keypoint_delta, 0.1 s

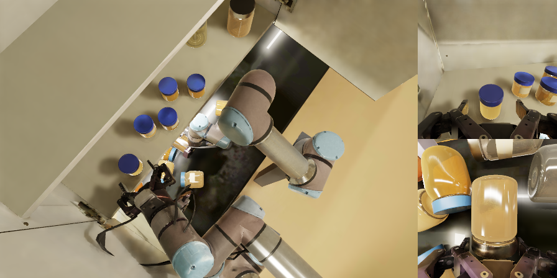R -81 1382 289, -14 97 -21, 55 26 80, 87. L -196 728 88, -56 50 66, 76 0 65, 88. Camera 1420, 0 97 25, 100 0 0

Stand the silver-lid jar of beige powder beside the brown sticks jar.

R502478506498499497503502504 L500500500
